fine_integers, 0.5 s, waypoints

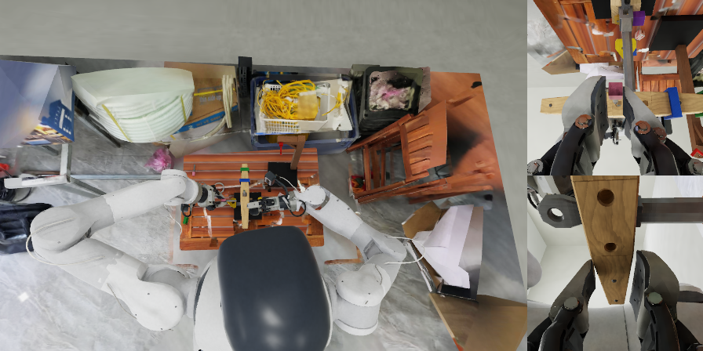R 294 60 229, -16 99 0, 0 0 -100, 31. L 314 166 237, 5 -50 -86, 100 5 3, 11. Camera 73 3 1325, 30 1 -95, 4 -100 0
29377,6023,22913,-15671,-1315,1281,3098,31384,16641,23698,18722,19485,-4768,1135

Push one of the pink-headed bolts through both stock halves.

29362,6033,22912,-15671,-1302,1269,1330,31566,15805,23864,18448,19748,-4493,0
